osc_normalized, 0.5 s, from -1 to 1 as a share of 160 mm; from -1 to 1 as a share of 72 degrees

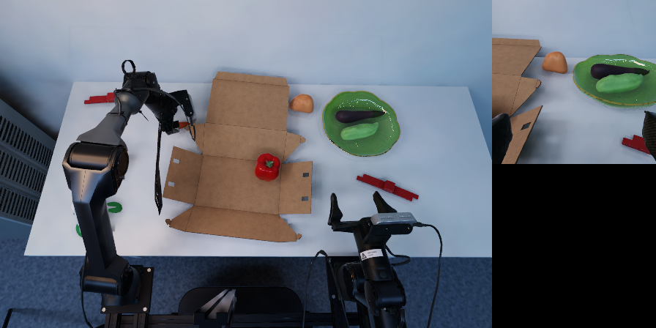R 180 -288 166, 97 4 -25, 4 -100 0, 100. L 464 209 40, 7 -12 -99, 96 28 3, 54. Camera -2 -2 863, 36 -2 -93, -1 -100 2

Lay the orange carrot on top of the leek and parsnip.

[0.000, 0.000, 0.000, 0.000, 0.000, 0.000, -1.00, 0.000, -0.011, -0.116, -0.003, 0.021, -0.004, -0.11]
